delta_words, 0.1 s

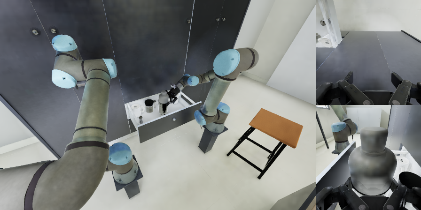R 48 656 841, -70 48 -52, -60 0 80, 85. L -428 388 656, -23 87 43, -88 0 -47, 88. Camera 821, 0 63 78, 100 0 0

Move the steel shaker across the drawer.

R left 3 down 1 close 40
